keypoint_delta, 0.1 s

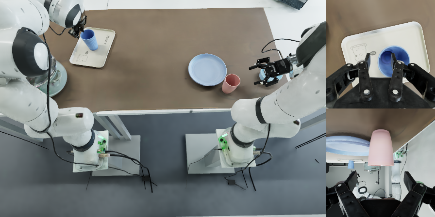R 450 805 532, -90 42 -9, 10 1 -100, 88. L -475 782 804, -31 93 21, 40 -7 91, 45. Camera 930, 0 92 40, 100 0 0

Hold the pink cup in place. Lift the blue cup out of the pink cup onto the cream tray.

R500500500499500504501500496 L506480498504504490506500498
